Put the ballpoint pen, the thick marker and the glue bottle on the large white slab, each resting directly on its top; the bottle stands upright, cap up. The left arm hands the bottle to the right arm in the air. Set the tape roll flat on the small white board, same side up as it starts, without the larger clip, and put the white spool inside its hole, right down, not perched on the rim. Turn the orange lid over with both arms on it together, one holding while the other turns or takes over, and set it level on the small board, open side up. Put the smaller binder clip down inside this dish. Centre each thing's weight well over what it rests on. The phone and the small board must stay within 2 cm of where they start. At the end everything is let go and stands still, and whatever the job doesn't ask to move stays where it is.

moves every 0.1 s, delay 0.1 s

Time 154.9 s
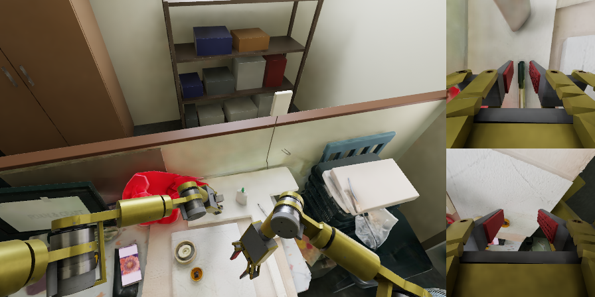C546 R515705304466593483546500411057e600636270 L498720373529589534525528407027e417616297 E500545

L478466473
L479466473e466519482
L488482484e485515484
L499499494
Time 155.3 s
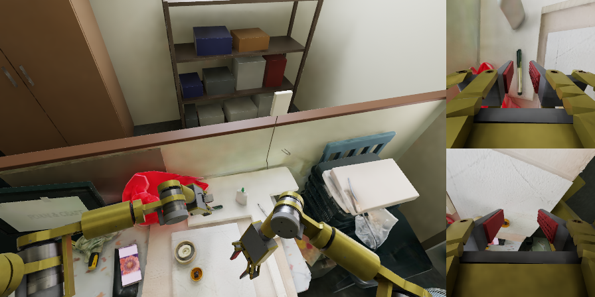C546 R515705304467593482546500411057e600636270 L489705363528589535525528407027e400624292 E500545

L502502498
L502502498
L501502498
L501502497
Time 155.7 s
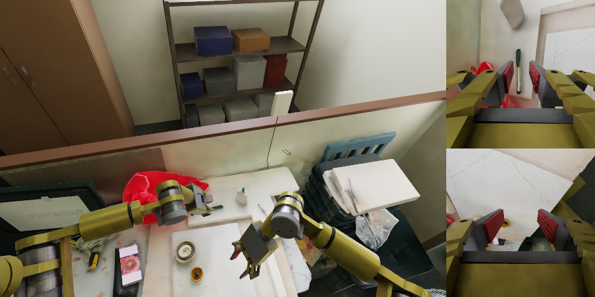C546 R515705304466593483546500411057e600636270 L488705363529589535525528407027e399625291 E500545

L501501498
hold
hold
hold
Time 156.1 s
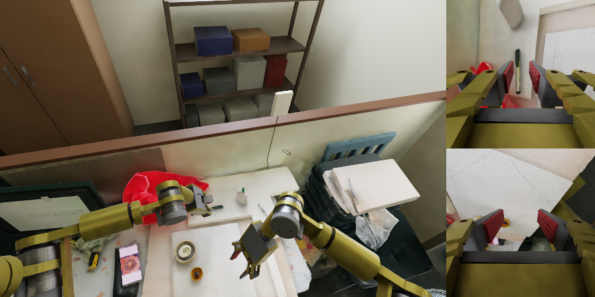C546 R515705304466593483546500411057e600636270 L489705362529589534525528407027e399625291 E500545

hold
hold
hold
hold
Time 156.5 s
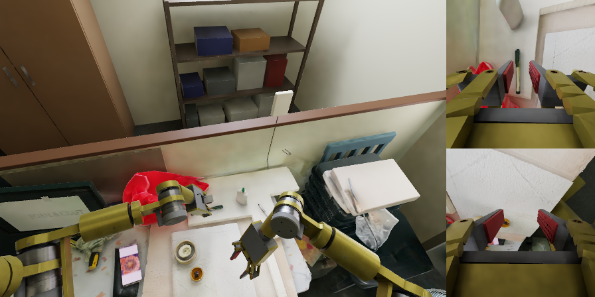C546 R515705304466593483546500411057e600636270 L489705362529589534525527407027e399625291 E500545

done
